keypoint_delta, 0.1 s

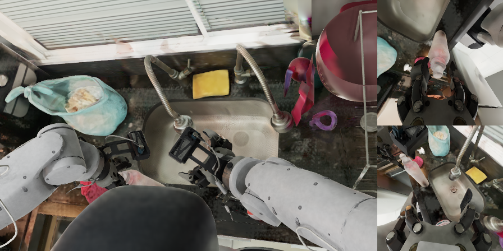R -235 711 212, -75 47 46, 56 9 82, 109. L -434 745 175, 0 100 0, 42 0 -91, 45. Camera 978, -31 88 36, 94 33 0

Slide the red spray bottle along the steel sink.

R500500500497499497502500504 L500500500490500522511500477
